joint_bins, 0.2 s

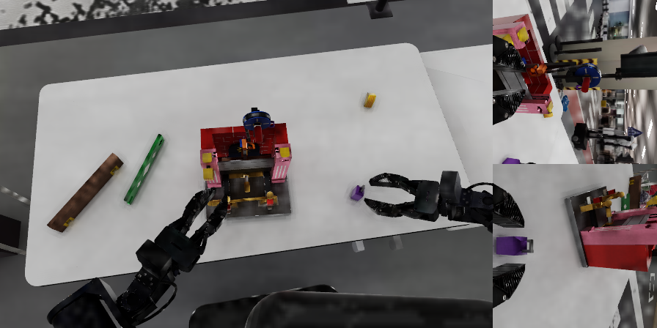R joints -11 -64 64 -68 -44 -38 30, 328 -305 64, 45 73 -51, 85 -52 1, 44. L joints -7 65 -65 -116 32 -24 17, 342 81 227, 71 -69 -17, -70 -72 -1, 21. Camera 141 58 925, 35 -7 -93, -19 -98 0

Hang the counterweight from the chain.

126 140 128 141 128 126 132 113 128 128 128 128 128 128 128 56
